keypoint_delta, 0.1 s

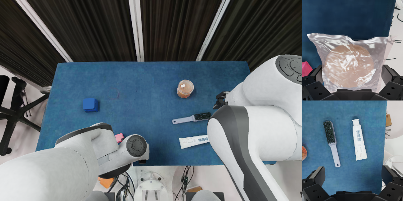R 234 549 133, 0 100 -2, 1 -2 -100, 85. L -142 835 26, -30 95 -6, 2 -5 -100, 85. Camera 857, 0 94 35, 100 0 0

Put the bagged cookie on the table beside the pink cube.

L502449500490496497495497506
